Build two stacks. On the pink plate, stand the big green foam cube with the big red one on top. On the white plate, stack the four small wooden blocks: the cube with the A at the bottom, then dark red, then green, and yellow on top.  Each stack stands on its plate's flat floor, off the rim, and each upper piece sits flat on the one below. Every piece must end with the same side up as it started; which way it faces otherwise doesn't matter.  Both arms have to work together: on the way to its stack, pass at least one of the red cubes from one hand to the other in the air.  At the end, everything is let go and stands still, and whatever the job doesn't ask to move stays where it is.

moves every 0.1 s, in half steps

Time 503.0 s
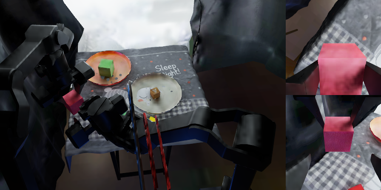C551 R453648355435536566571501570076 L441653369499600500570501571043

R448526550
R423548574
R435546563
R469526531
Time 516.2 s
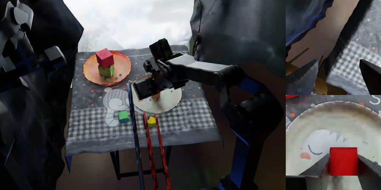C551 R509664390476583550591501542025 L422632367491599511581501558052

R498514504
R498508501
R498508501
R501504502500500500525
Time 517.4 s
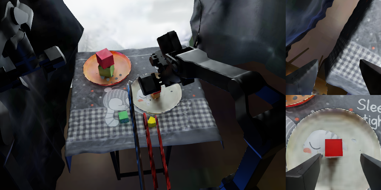C551 R514651387476580555592501540054 L422632367491599511581501558052

R548402496516512507520
R550400499517514506510
R550400499517514506500
R547400498517512506500
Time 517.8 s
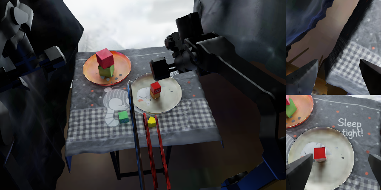C551 R524631387478572566595501531070 L422632367491599511581501558052

R548400500517512506500
R550400499517512506500
R547400498519512505500
R550400499518512503500
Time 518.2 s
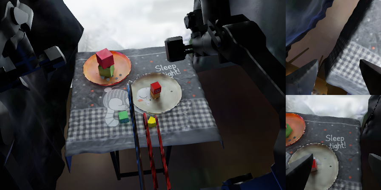C551 R534611387482562576597501523070 L422632367491599511581501558052

R550400499518512503500
R540414498515510503500
R534428499513508502500
R515462498505504501500
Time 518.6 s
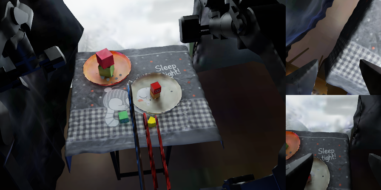C551 R542595387486554583599501516070 L422632367491599511581501558052

R506486499
hold
hold
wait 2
L506504503500502500500
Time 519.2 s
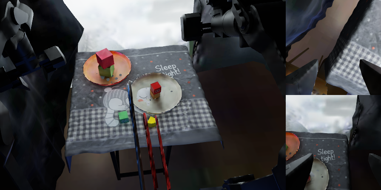C551 R542595387486554583599501516070 L422632367491599512581501558052

L529518514502506503500
L560538524504512507500
L589554530509516511500
L614566527511518512500
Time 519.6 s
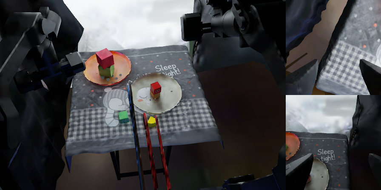C551 R542594387486554583599501516070 L436641372487598516586503551052

L633574516516522512500
L643578501518524511500
L643578485521524509500
L635574466520522507500
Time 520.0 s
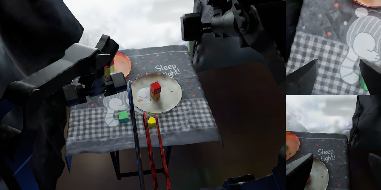C551 R542594387486554583599501516070 L464656371485594531593503536052

L620566457520520502500
L596552454516516500500
L569540460513512499500
L540524473509508500500
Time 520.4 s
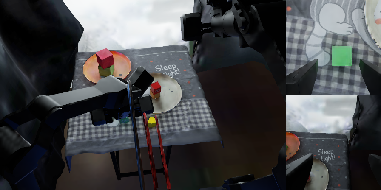C551 R542594387486554583599501516070 L482665363488590543597500526052

L516510488
hold
hold
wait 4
L499508505
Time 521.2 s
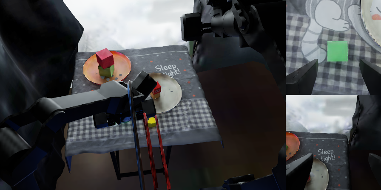C551 R542594387486554583599501516070 L483666362489589544597500525052

L497516511
L496524514
L497526511498498501500
L498524513
